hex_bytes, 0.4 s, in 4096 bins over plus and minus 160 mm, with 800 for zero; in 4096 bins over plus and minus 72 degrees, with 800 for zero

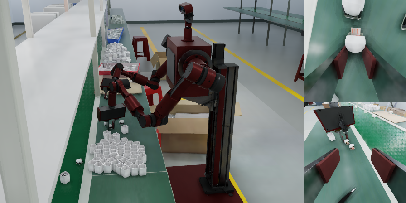R -278 733 2091, -17 49 -85, -98 0 19, 56. L -253 852 1883, -11 97 23, 90 0 44, 27. Base. Camera 868, 0 34 94, 100 0 0

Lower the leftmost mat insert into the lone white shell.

80D7F48038008008006567FB8147EB7FD7FE7FDFFF800800800
